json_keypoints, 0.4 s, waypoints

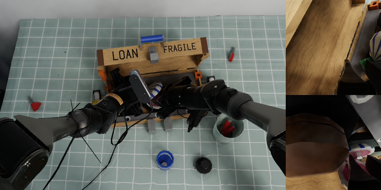R 321 -24 44, 27 58 -77, -84 53 11, 23. L 366 35 61, 70 -43 -57, -71 -44 -54, 30. Camera 3 0 849, 38 3 -93, 0 -100 -3
{"right": {"points": [288.6, -93.4, 136.3, 338.6, -35.0, 41.8, 302.9, -12.3, 46.5]}, "left": {"points": [282.2, 86.5, 128.8, 348.7, 23.6, 47.3, 384.1, 45.7, 74.4]}}

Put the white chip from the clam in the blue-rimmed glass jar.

{"right": {"points": [289.3, -94.5, 135.7, 334.3, -32.2, 42.4, 309.5, -16.4, 45.6]}, "left": {"points": [281.9, 86.4, 128.7, 348.4, 23.6, 47.2, 383.7, 45.4, 74.2]}}
